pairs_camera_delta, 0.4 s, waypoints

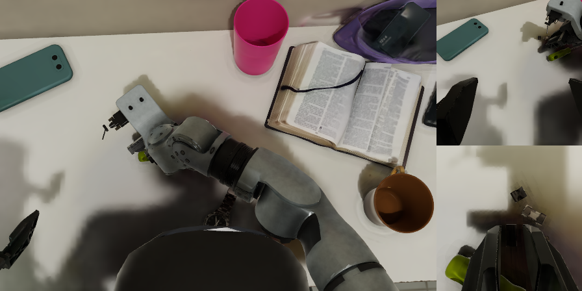R -111 -26 732, -29 -19 94, 80 -59 13, 17. L -273 77 528, 30 -62 72, 94 33 -10, 82. Camera 721, 0 -22 -98

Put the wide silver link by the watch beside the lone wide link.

R: position x=+3 y=-2 z=-31 rotation rx=+1.2 ry=-1.2 rz=+0.1 grip=+39 | L: position x=+0 y=+0 z=+0
